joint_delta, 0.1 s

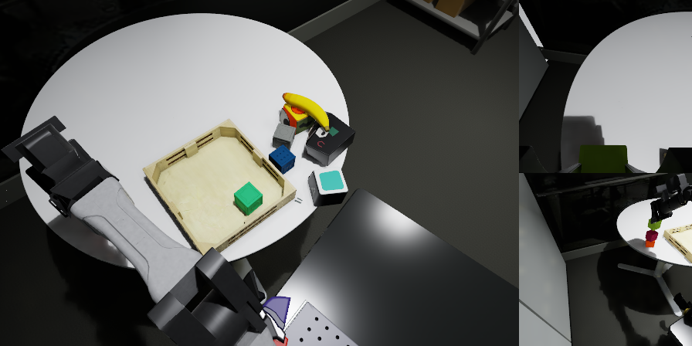R joints 1 142 134 -32 0 0, 637 6 170, 77 1 -64, 1 -100 -1, 42. Camera 160 12 767, 33 -39 -86, -75 -66 1

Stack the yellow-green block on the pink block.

R505495492507502499496
